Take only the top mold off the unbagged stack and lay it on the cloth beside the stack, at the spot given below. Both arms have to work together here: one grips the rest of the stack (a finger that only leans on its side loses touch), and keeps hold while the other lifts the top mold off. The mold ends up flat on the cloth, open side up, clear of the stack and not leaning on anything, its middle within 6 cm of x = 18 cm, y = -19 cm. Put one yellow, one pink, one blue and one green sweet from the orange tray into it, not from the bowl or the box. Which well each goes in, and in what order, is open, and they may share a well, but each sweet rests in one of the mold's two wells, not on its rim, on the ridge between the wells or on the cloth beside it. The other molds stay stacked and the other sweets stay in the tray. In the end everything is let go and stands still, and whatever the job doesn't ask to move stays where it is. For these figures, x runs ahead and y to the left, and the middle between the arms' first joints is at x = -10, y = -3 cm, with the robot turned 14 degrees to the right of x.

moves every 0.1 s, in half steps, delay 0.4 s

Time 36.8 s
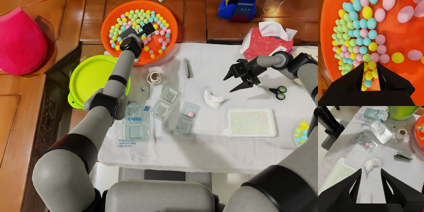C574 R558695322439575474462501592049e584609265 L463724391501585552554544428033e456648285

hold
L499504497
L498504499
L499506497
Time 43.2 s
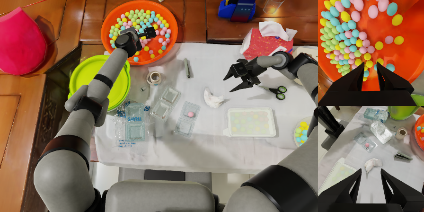C574 R558695322439575474462501592049e584609265 L465719382506594535532531410032e443647282

hold
hold
hold
hold
L501506507504502502500
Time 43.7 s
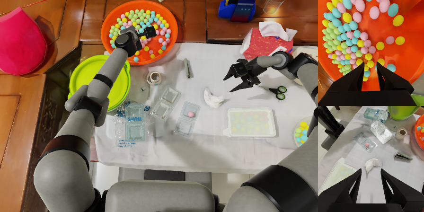C574 R558695322439575474462501592049e584609265 L465719383506593536531532411032e443647283

L503514515506502506500
L504522509
L508524502
L505518503
L503518504
L503514504
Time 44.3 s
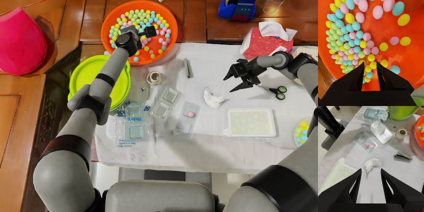C574 R558695322439575474462501592049e584609265 L465721385504592538530536411032e446646284

L505512503
L506512501498502499500
L505516498
L505512498
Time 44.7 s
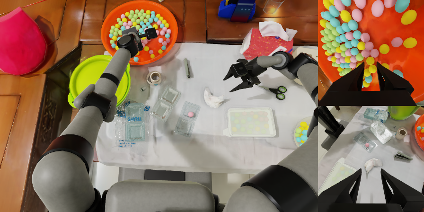C574 R558695322439575474462501592049e584609265 L465724386504592538530536411032e451645285

L508510498
L507506499
L504506500
L503510495
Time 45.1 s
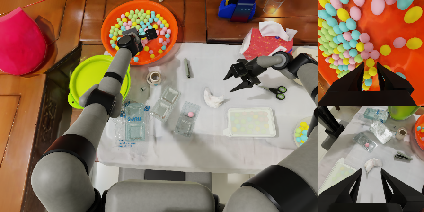C574 R558695322439575474462501592049e584609265 L465726387504592538529535411032e455644287

L508514490
L504512489
L505510491
L502508492
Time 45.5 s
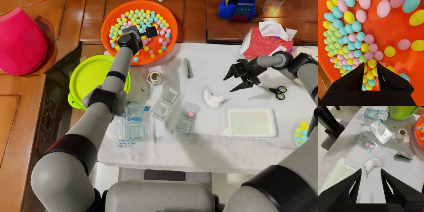C574 R558695322439575474462501592049e584609265 L465724389504591541529538412032e457644287

L496506495
L497504496
hold
hold
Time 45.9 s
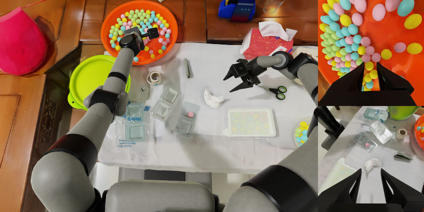C574 R558695322439575474462501592049e584609265 L466725389505592540529537411032e457644287

hold
hold
hold
hold
hold
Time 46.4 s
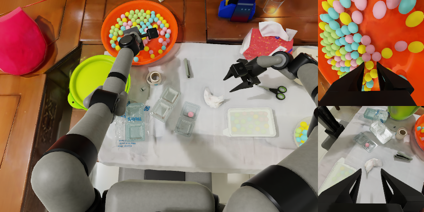C574 R558695322439575474462501592049e584609265 L466726388505592539528537411032e457644287

L495502502
L489504503503498499500
L489504503
L494502503505500498500
L495500504
L489502503
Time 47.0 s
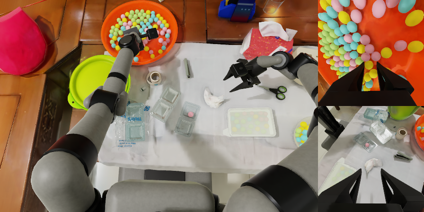C574 R558695322439575474462501592049e584609265 L465727388504592538530535411032e457645287

L491500504
L495500504
L501498503
L504498502
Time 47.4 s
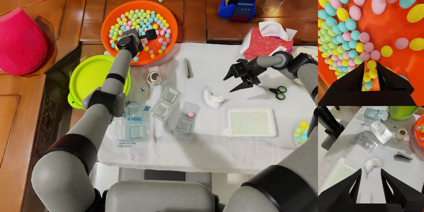C574 R558695322439575474462501592049e584609265 L465727388506592540529536412032e456645286

hold
L503498504
hold
hold
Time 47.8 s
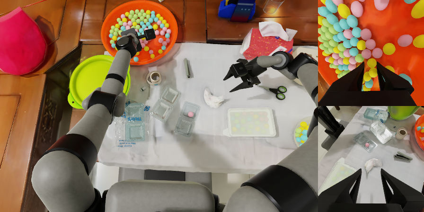C574 R558695322439575474462501592049e584609265 L463727388505591540529537412032e456646286

hold
hold
L500500500500500500479
L500500500500500500479
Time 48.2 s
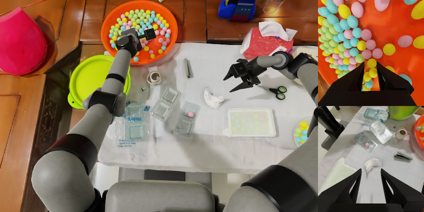C574 R558695322439575474462501592049e584609265 L463727388505591540530537412032e456646286

L500500500500500500488
L500500500500500500489
L500500500500500500489
L500500500500500500489
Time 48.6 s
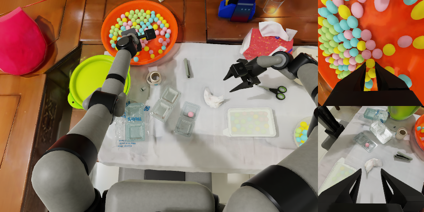C574 R558695322439575474462501592049e584609265 L463727388505591541530537412022e456646286

L498494504
L499490506502500501490
L500490504
L497492501
L496490500
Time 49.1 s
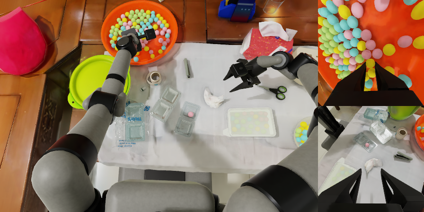C574 R558695322439575474462501592049e584609265 L463727388505591541530537412022e456646286

L490486501
L490482501
L491480500
L490478497
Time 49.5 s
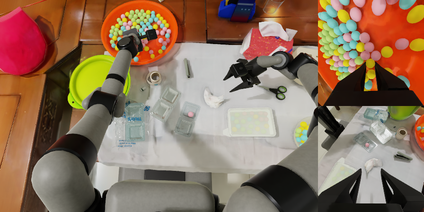C574 R558695322439575474462501592049e584609265 L465727388506591540528537412022e455646286

L488480493
L489482487
L493482484
L501472482496502503490
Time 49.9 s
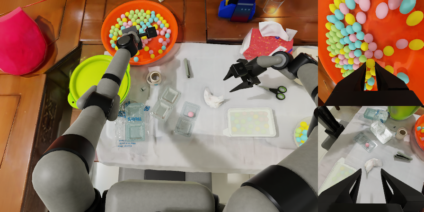C574 R558695322439575474462501592049e584609265 L465722389505590543528540413022e451647285

L506464481495504502490
L524454461492512502490
L533448440491520504490
L547464414489528508490
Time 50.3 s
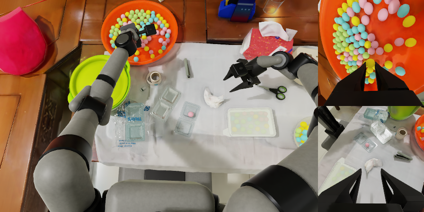C574 R558695322439575474462501592049e584609265 L464717388505590543528540413022e444648283

L550482397488530509490
L555496384486532508490
L559498382485532510490
L557498381487532511490
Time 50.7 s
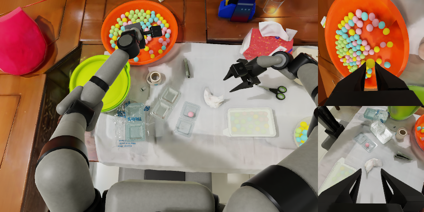C574 R558695322439575474462501592049e584609265 L473706377508592538513536408022e434647278

L559492384488534509490
L556492387488534509490
L553496388489532512490
L555500384489534512490
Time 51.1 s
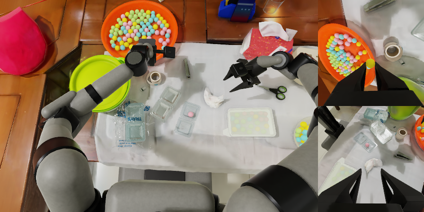C574 R558695322439575474462501592049e584609265 L486706356510595528491529405022e426645275

L556500382490536510490
L553502383490536510490
L554504381490534510490
L557504385490534510490
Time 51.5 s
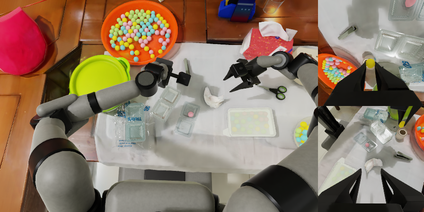C574 R558695322439575474462501592049e584609265 L499706331510598517465520408022e423641274

L557504385490536510490
L546514404491532509490
L537526420492526507490
L520544452494520506490e532506508
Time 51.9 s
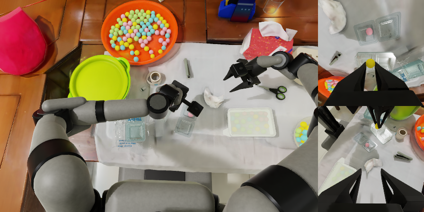C574 R558695322439575474462501592049e584609265 L512708304505600506439508421022e427639276

L506562469494516506490e523512504
L500558484496508503490
L499548490
L498542487
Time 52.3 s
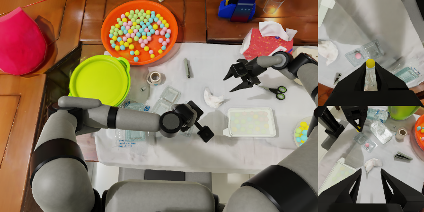C574 R558695322439575474462501592049e584609265 L520711289502600501426503433022e433640278

L499536490
L498520495
L498508495
L497502496
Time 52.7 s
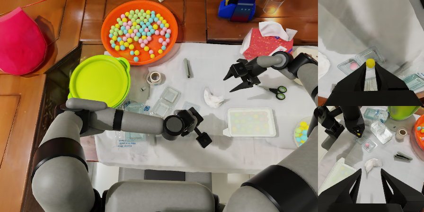C574 R558695322439575474462501592049e584609265 L520721287501600500423500437022e436643278

L497502496
L497502496
hold
hold
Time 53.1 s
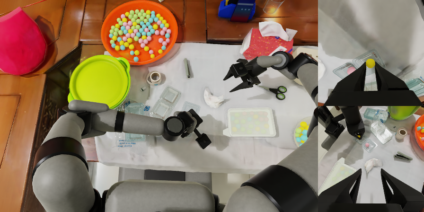C574 R558695322439575474462501592049e584609265 L520724286500600499423500436022e437645277

hold
L500502500499500502514
L500502500499500502511
L500500500500500500509
hold
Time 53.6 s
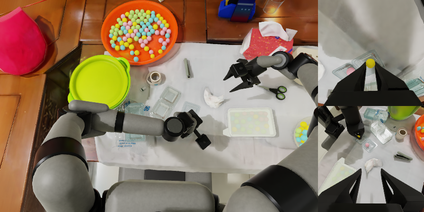C574 R558695322439575474462501592049e584609265 L520724286500600499423500437022e437645277

hold
hold
L498478504
L497456505503498499500
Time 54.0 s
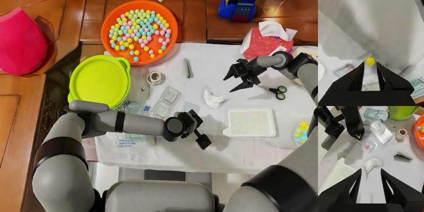C574 R558695322439575474462501592049e584609265 L520725286500600499422500437032e437645277

L489424519505492498500
L483406532508486498500
L464418565512482495500
L453438593516478493500
L432466615517472494500
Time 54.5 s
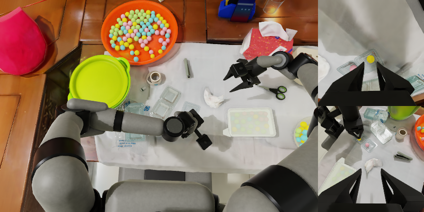C574 R558695322439575474462501592049e584609265 L520717286501600501422501437032e434641278

L424478620518470492500
L426480626519472490500
L425484623516472491500
L425490623516472491500
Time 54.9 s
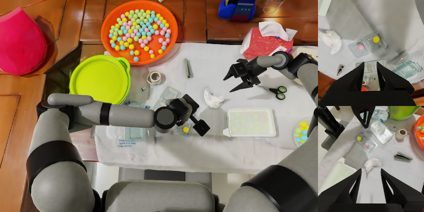C574 R558695322439575474462501592049e584609265 L513705299504599510431510429032e428634278

L424494625519470490500
L426500621517472489500
L427504620516472491500
L426508621517472489500
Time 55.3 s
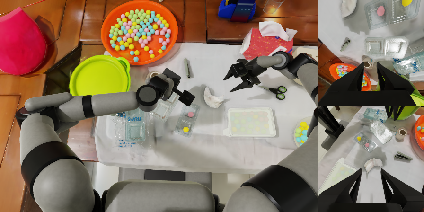C574 R558695322439575474462501592049e584609265 L498699328508596527448527419032e419632274

L431512622517472489500
L439514619517474486500
L441514618517474486500
L446516605516476488500
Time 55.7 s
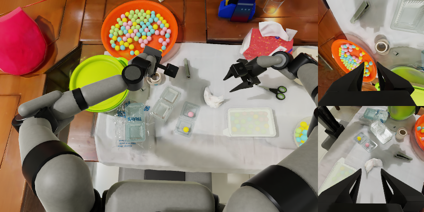C574 R558695322439575474462501592049e584609265 L484699351507591540465540415032e417634273

L457522590515478490500
L477544558512484491500
L486560533511488492500
L496568516506492494500
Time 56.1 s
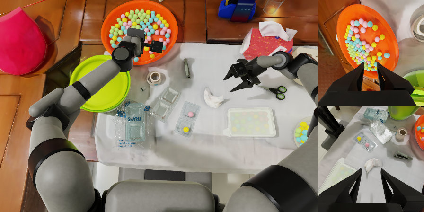C574 R558695322439575474462501592049e584609265 L468702378504584554487554417032e424641275

L497564514502494496500
L500538521
L506522522
L505504516
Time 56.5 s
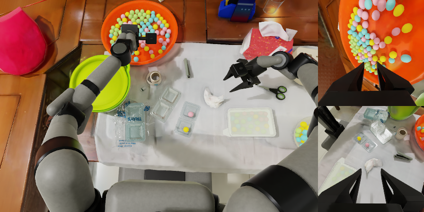C574 R558695322439575474462501592049e584609265 L463713387502580560497560420032e432647278

L506494510
L501490507
L499490506
L498490508
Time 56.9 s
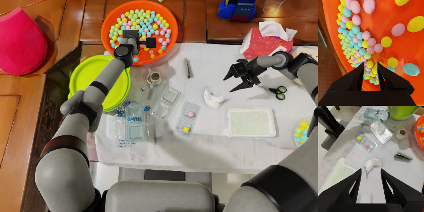C574 R558695322439575474462501592049e584609265 L463720389502581559498559419032e438649280

L497492505
L497494505
L498496504
hold
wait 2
